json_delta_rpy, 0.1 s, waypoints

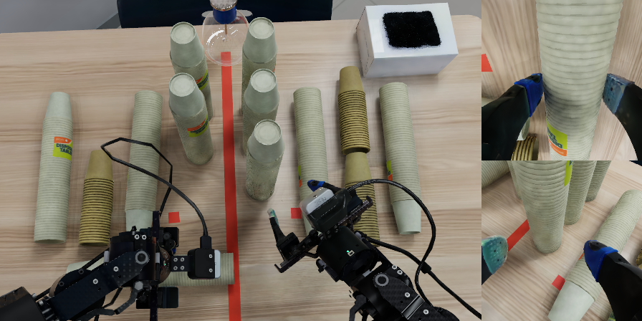R 290 -98 122, 75 48 -47, 54 -84 1, 68. L 200 104 27, 1 -9 -100, -100 2 -1, 51. Camera 131 -12 818, 31 -2 -95, -5 -100 0

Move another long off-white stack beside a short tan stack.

{"right": {"position": {"x": -4.0, "y": -19.7, "z": -14.0}, "rotation": {"roll": -6.5, "pitch": 10.7, "yaw": -9.9}}, "left": {"position": {"x": -3.2, "y": -0.2, "z": -2.7}, "rotation": {"roll": 0.0, "pitch": 0.6, "yaw": -0.3}, "grip": 0.42}}
